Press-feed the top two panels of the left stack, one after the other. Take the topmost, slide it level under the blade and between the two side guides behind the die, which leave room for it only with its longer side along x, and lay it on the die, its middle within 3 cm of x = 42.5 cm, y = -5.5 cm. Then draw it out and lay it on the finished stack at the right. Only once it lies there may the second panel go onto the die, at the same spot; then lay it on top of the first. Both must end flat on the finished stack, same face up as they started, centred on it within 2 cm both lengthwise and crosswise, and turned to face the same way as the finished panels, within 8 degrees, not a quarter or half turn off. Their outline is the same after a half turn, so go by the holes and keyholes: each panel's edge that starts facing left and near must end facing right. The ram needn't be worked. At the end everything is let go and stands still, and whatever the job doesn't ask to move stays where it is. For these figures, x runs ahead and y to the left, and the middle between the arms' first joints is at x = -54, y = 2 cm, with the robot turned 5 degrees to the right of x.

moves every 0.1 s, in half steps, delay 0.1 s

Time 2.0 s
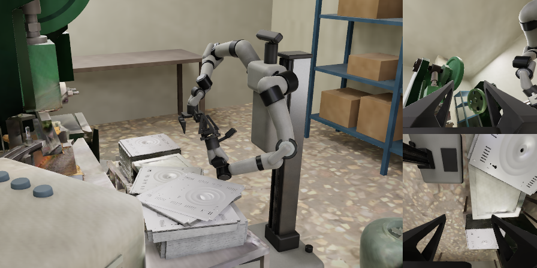C520 R495673726501600500406501465089e525584796 L507630648469408523528514595058e595657637

L513568422586496471500e570530555
L523572437590504471500e587524555
L532578438590502469500
L538578441588504470500
L540580458589510472500e595484516
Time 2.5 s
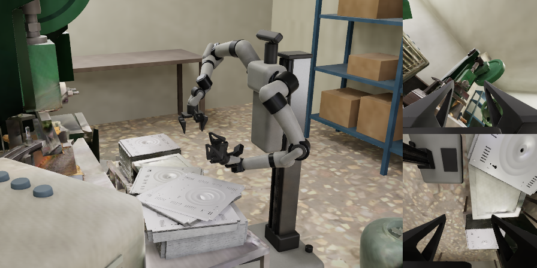C520 R495673726501600500406501465089e525584796 L513648629447429453521435573058e612660646

L545584469583512474500e598478518
L553584467575508476500
L544564472556508481500
L534544483540508487500
L528538488530506489500
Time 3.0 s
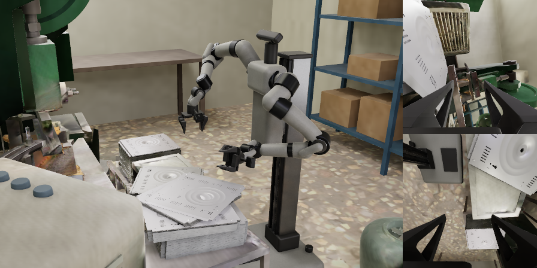C520 R495673726501600500406501465089e525584796 L523667623433482428510402515058e630654647

L524532490524504490500
L513516494513502494500e518492505
L505504497
L500496496
L502494495e496496487
